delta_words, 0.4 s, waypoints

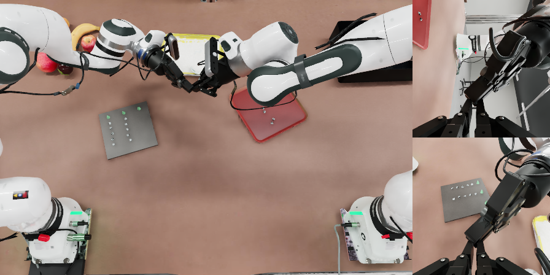R -46 840 491, -71 71 -2, -2 1 100, 8. L -70 841 492, 72 0 -69, 0 -100 0, 10. Camera 1045, -1 94 35, 100 1 0

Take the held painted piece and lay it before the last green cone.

R left 1 up 1 tipaway 0 open 13 L left 3 up 1 close 10
